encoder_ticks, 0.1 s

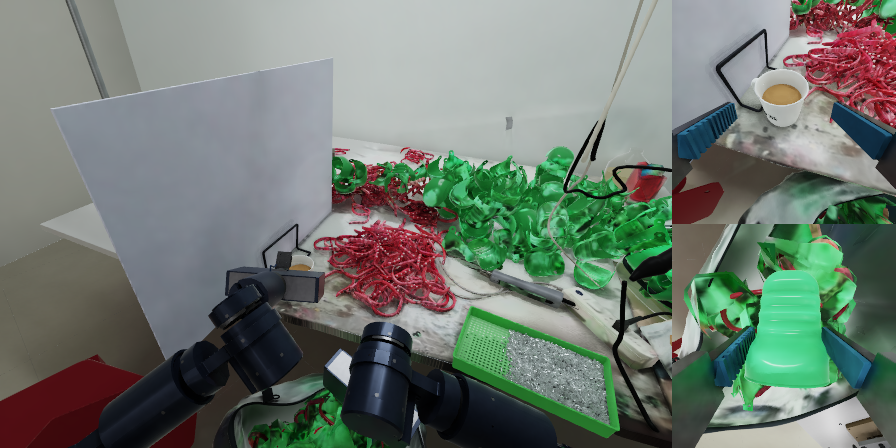R joints 142 -114 27 71 30 -106 -66, 450 -46 -79, 17 6 -98, -64 -75 -15, 60. L joints -122 -111 149 -89 28 88 -50, 672 88 98, 83 -11 -55, -13 -99 0, 92. Torso joints 352. Base. Camera 140 2 557, 85 -1 -53, -2 -100 -1
3667,748,2359,2853,2394,842,1292,60,663,791,3742,1032,2361,3046,1482,92,352,0,0,2048

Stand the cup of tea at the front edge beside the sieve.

3653,763,2330,2844,2397,878,1297,20,663,791,3742,1032,2361,3046,1482,92,352,0,0,2048
